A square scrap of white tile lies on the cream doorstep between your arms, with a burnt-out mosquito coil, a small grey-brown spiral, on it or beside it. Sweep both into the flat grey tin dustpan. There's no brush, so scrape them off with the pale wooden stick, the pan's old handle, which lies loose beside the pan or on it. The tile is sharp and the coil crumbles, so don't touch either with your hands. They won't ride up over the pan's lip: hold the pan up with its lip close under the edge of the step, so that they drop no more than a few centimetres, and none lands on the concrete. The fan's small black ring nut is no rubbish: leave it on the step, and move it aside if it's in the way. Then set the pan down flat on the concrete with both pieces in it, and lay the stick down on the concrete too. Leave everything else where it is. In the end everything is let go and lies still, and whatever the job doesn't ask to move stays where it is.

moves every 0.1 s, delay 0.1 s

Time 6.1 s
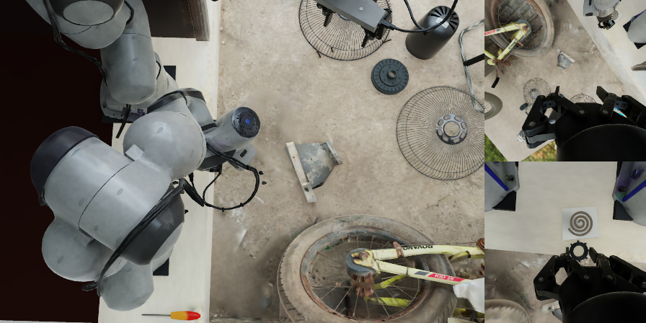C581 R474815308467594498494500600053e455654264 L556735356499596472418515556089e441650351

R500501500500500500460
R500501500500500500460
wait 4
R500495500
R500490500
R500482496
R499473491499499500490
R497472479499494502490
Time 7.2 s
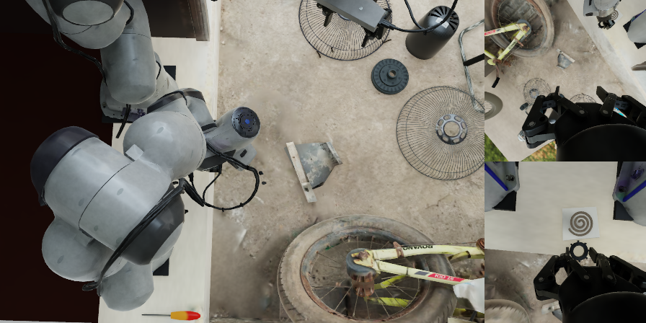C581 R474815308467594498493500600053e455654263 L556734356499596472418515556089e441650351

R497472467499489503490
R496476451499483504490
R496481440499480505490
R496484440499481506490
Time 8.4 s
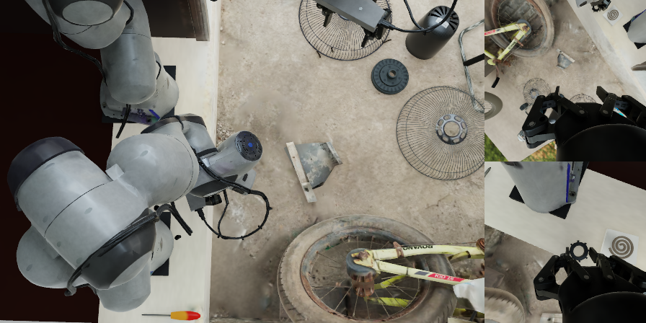C581 R469813282460590483464502593053e448651258 L556734356499596473418515556089e441650351

R502504499
R503501499
R503500499
R503500499
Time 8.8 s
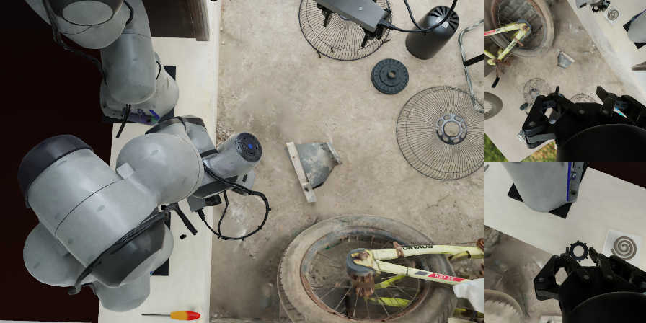C581 R469814282460590483463501593053e450652259 L556735356499596473418515556089e441650351

R503500499
R503500499
R503500499
R503500499
R503500499
R503500499
R503500499
R503500499
R503500499501500501514
R503500499501500501512
R503500499501500501512
R503500500501500501506
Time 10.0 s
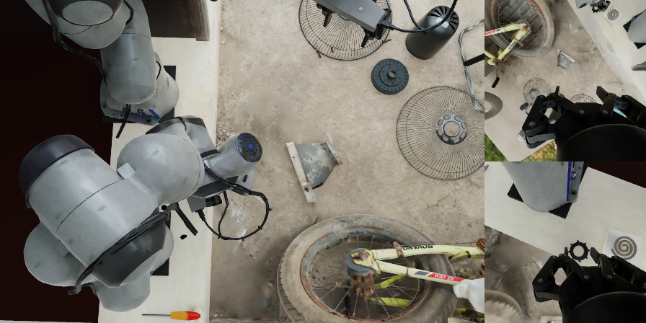C581 R469815282460590483464501593062e451652259 L556735356499596473418515556089e441650351

R502499501
R502498502
R501498502
R500498501
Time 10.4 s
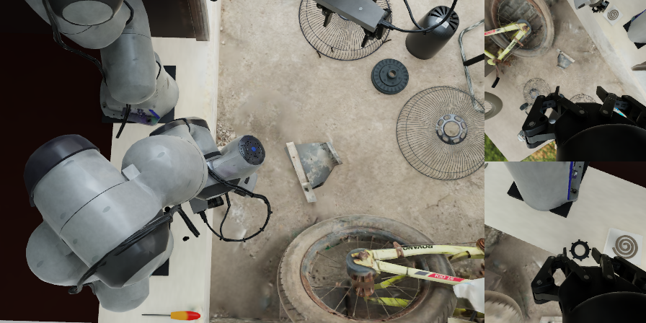C581 R470815282459590484464500593065e452652259 L556735356499596473418515556089e441650351

R499498501
R498498500
R498499500
R500492500
R502486501
R507476502
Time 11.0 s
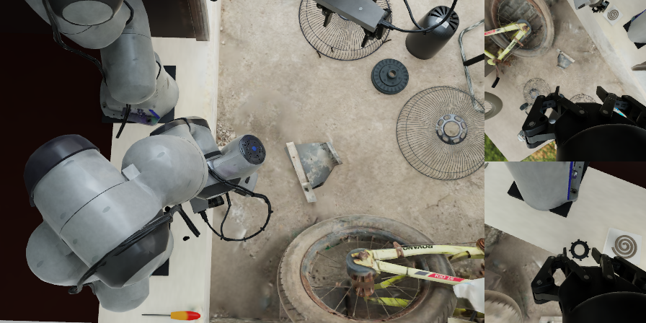C581 R470815282458589484463500593065e451652258 L556735356499596473418515556089e441650351

R511466502
R512466500
R511469498501500496500
R506478497501500496500
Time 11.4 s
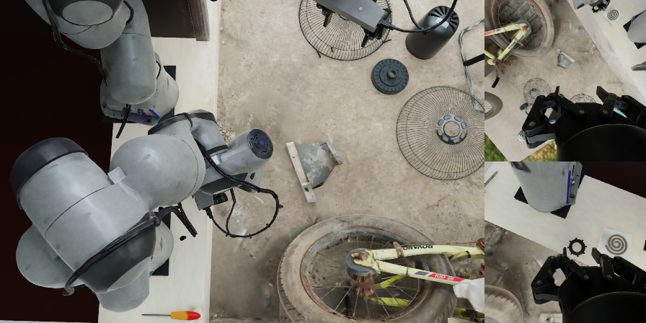C581 R472809283456588483463500593065e447651257 L556735356499596473418515556089e441650351

R502485497501501497500
R500491498
R498494498
R498495498
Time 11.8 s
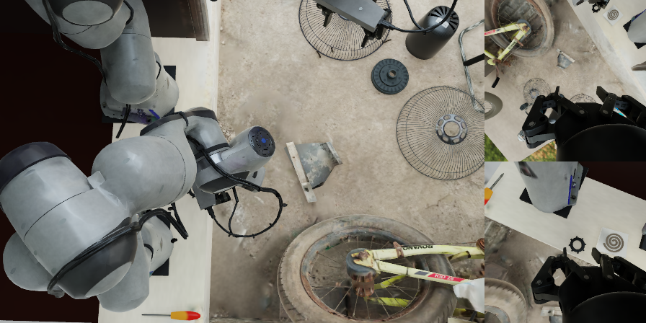C581 R474805283458589483462500593065e442651256 L556735356499596473418515556089e441650351

R498495498
R498495498
R498495498
R498496498
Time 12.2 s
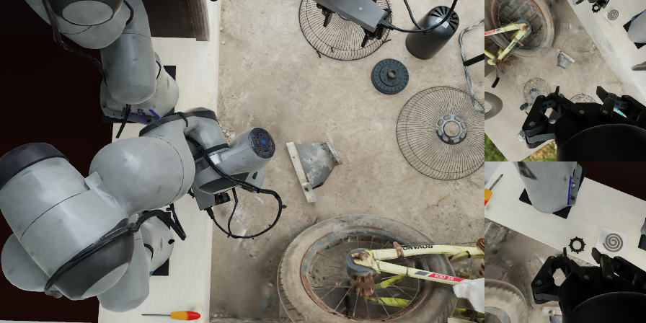C581 R473805283458589484463500593065e441650255 L556735356499596473418515556089e441650351

R499498499
hold
R498501502
R498502503
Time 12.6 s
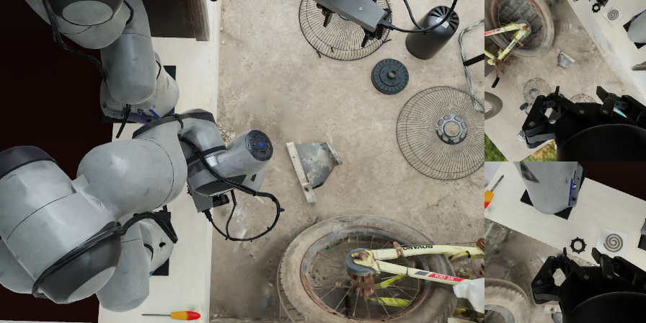C581 R473804282459590484464500593065e437650254 L556735356499596473418515556089e441650351

R499502502
R500502502
R500502501
R500502501
R500502501
R500502501
R506503505501497500490
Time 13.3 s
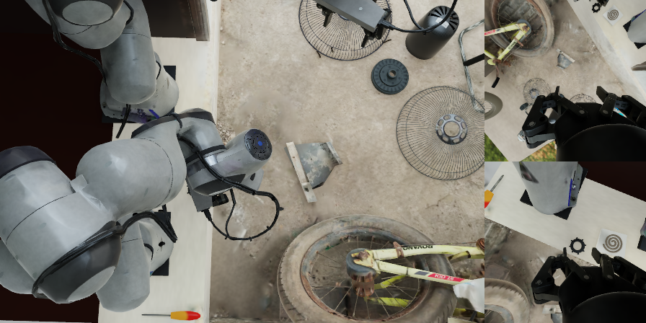C581 R473804282459590484463500593065e437650254 L556735356499596473418515556089e441650351

R513504508502493499490
R531508517506483497491
R547512525508473496500
R561519532509466496500
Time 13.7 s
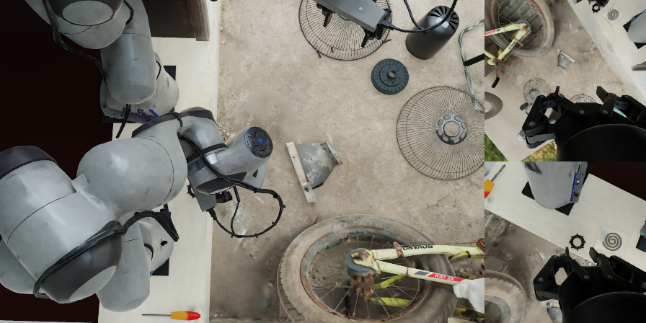C581 R477804284464592484455498589055e439650255 L556735356499596473418515556089e441650351

R568526538509463497500
R568533538508464499500
R566538537507466500500
R561540532506466501500
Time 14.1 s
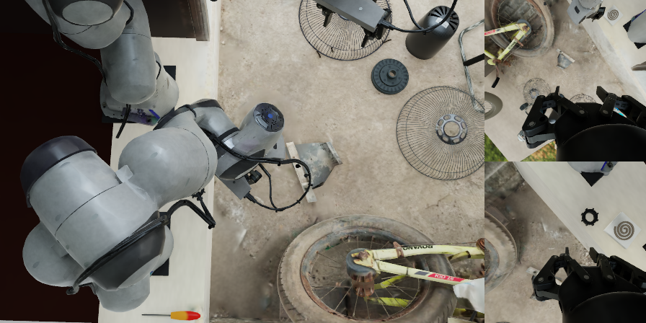C581 R495807293478595480425496566055e453653258 L556735356499596473418515556089e441650351

R556539529505466500500
R555539528504463499500
R555539529504461498500
R555540531503459497500
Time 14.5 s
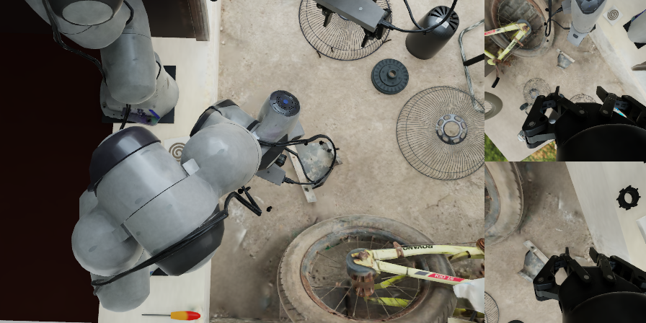C581 R511817301487597477406495535055e472660263 L556735356499596473418515556089e441650351

R556543532501458497500
R556545532500459497500
R555548532499460498500
R550546529498467498500
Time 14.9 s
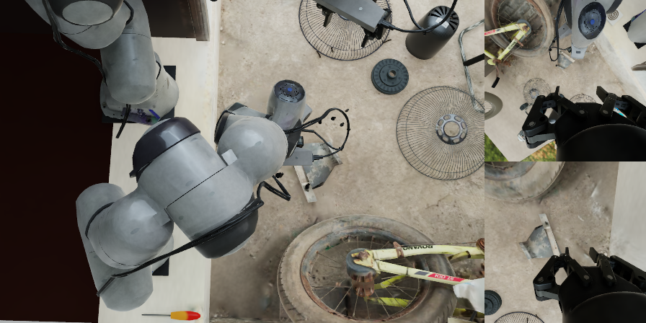C581 R527826308500597475400499493055e484669269 L556735356499596473418515556089e441650351

R545543526498473499500
R535535521499482499500
R528527516500489499500
R519517509500494499500
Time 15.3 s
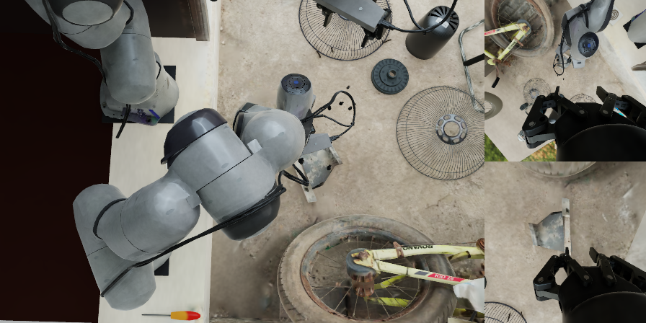C581 R537836315507597475405499469055e493679274 L556735356499596473418515556089e441650351

R513511505500496499500
R509507503500497498500
R507505502500497498500
R506505501499497499500
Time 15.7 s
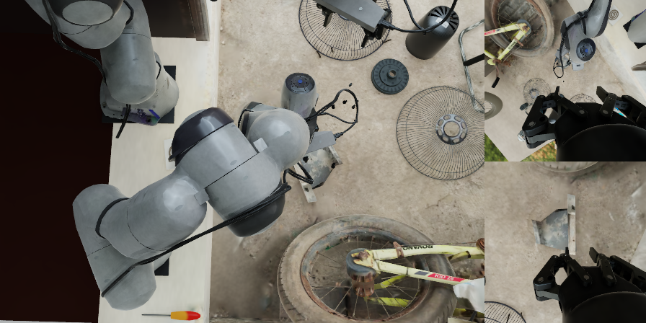C581 R540838316507597475406499467055e495682276 L556735356499596473418515556089e441650351

R506505501
R505506501
R504505500
R502504500
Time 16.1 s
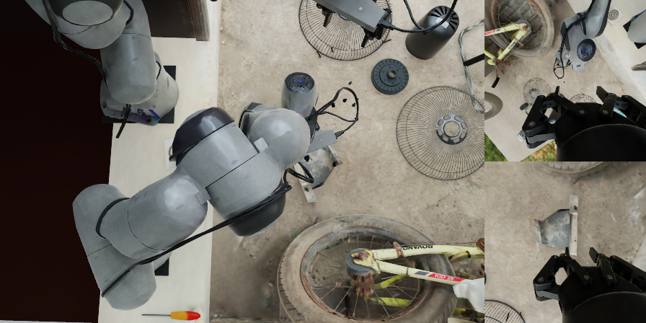C581 R541839316509596475406499465055e495683276 L556735356499596473418515556089e441650351

R501502500
hold
hold
R499498499
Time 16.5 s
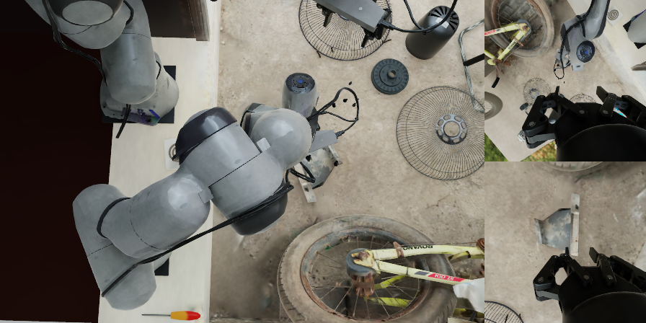C581 R542840317509596475406499465055e496684276 L556735356499596473418515556089e441650351

R499498499
R499498499
R499498500
R499498500
R499498500
R499498500
R499502499
R500506498
R501517496
R502528494
R504539493
R506546495501501499500
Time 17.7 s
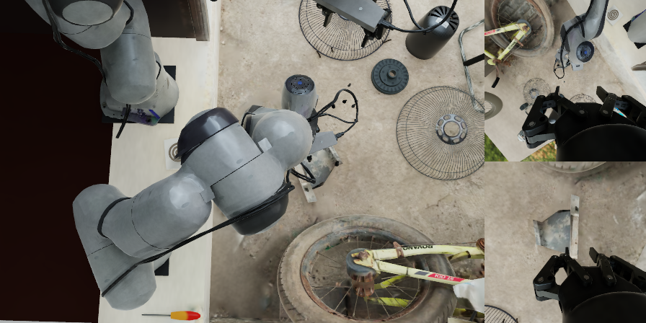C581 R542843315509596473407498464055e497686277 L556735356499596473418515556089e441650351

R506544498
R506540500
R505530502
R505522503
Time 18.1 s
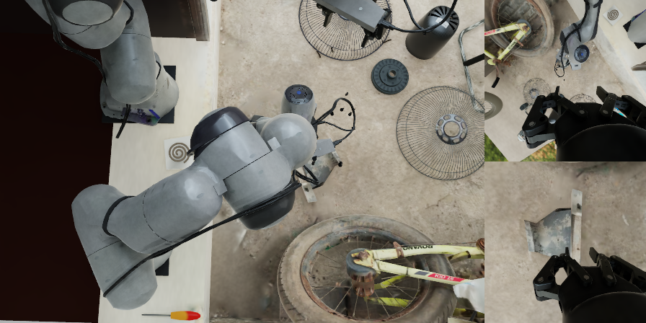C581 R542853312508596473407498464055e501693279 L556735356499596473418515556089e441650351

R505513503
R504508503
R503506503
R502505503
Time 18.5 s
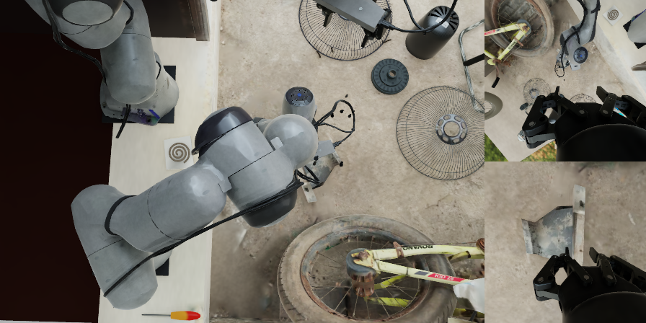C581 R543856312509596473407498464055e502696280 L556735356499596473418515556089e441650351

R501505503
R501505502
R500505501
R500503501
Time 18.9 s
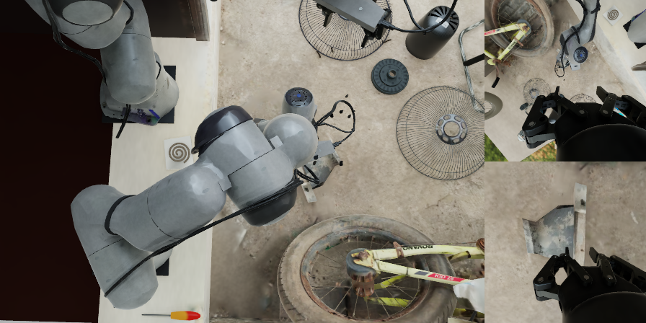C581 R543857313509596474407500464055e502697280 L556735356499596473418515556089e441650351

hold
hold
hold
hold
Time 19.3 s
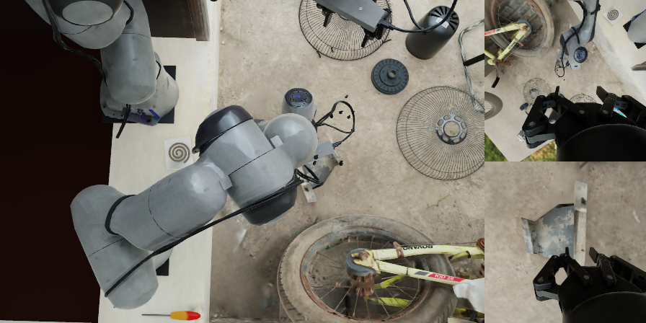C581 R544858313509596474406500465055e502697281 L556735356499596473418515556089e441650351

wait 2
R500499499499500500460
R500499499499500500460
R500499499499500500460
R500499499499500500465
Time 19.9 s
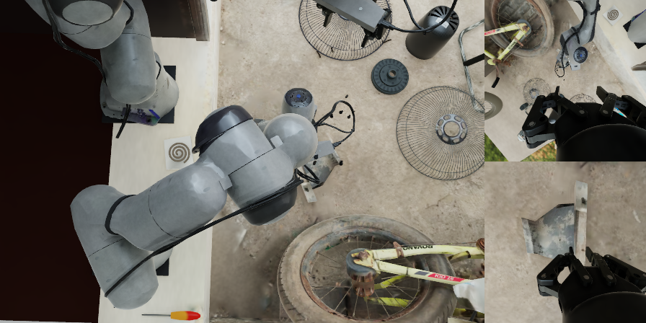C581 R544858313510596474406500465030e502697281 L556735356499596473418515556089e441650351

R500499499499500500477
R500499499499500500477
R500499499499500500477
hold
hold
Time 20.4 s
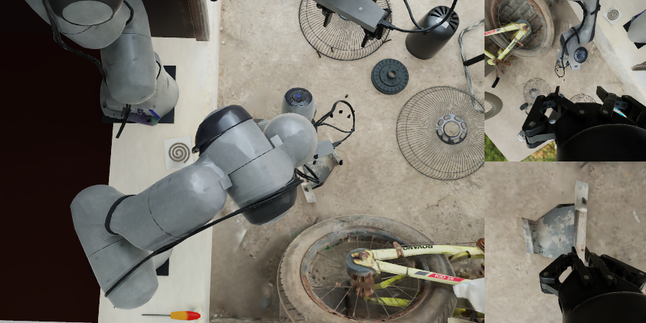C581 R544858313510596474406500465024e502697281 L556735356499596473418515556089e441650351

hold
hold
R500491500
R499483500
R497463495
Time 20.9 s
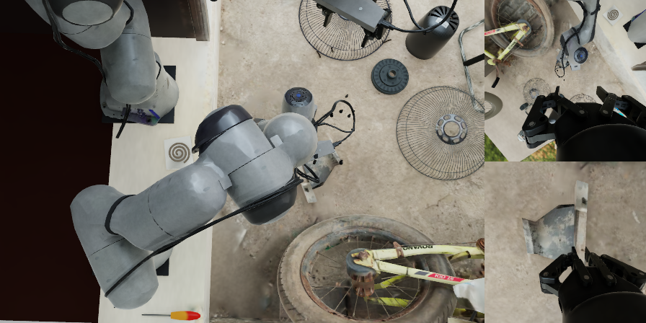C581 R544858313510596474406500465024e502696281 L556735356499596473418515556089e441650351

R493444491500501500490
R485430480502513503490
R475423469503526506490
R468424455503534508490 L505505499499498502460
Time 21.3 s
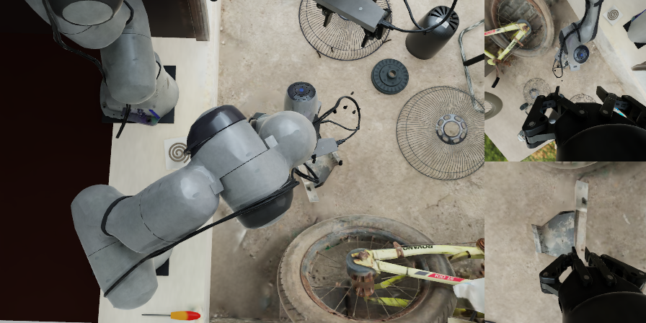C581 R545847312509596473404501472023e499689278 L556735356499596473418515556089e441650351

R464428447503538509490 L510510497499496503460
R461432444502540509490 L524526492498491508460
R459435444501540508490 L537542486498486513460
R459436446498540507490 L547560480498483517460
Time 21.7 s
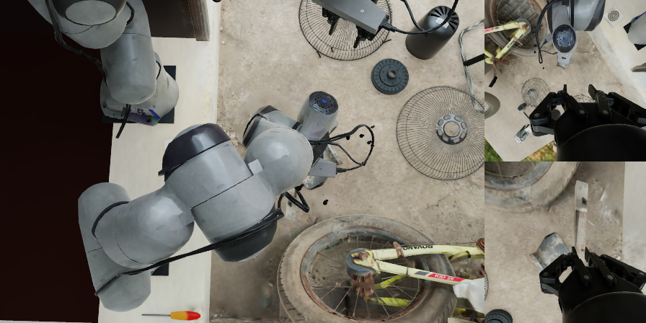C581 R538828299490596474401493511023e490673266 L556737356497596472416513553051e444650351

R460437448496541507490 L553571476497482519470
R461437450494541507490 L551579473497482518485
R462437452493541507490 L547581471498482517500
R463438453492541506490 L539579469498480519500
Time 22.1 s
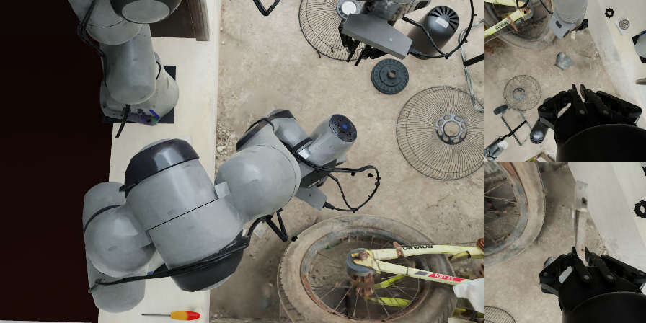C581 R528810283471593476415487552023e478662257 L567758350485595471408498540016e464655354

R465439453491540506490 L533575468499477521500
R466441453489539506490 L530573468501474525500
R467443455488538506490 L527574468502471528500
R471451462489534505490 L524577467503471531500
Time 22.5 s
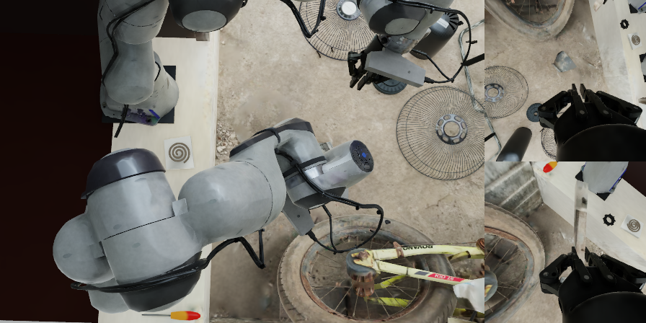C581 R519793268454586478444491582023e466655252 L573781343472591470405478520016e486666355

R474458469491529505490 L522580467505472532500
R480471480494522503490 L520582468507474531500
R485479488497516502490 L519584468508475530500
R490488497500510501490 L517584468510477529500
